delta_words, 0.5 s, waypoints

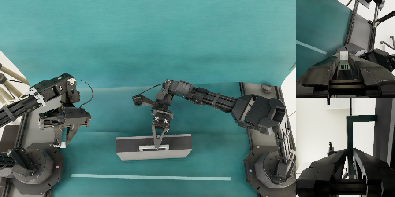R 13 798 204, -24 17 -96, 2 99 17, 10. L -290 760 199, -18 63 -76, -83 -50 -22, 13. Camera 1031, -2 91 42, 100 2 0

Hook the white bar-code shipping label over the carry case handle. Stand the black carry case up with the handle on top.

R up 1 away 5 tipleft 1 open 14 L right 22 up 38 near 2 tipnear 2 tipright 2 close 13
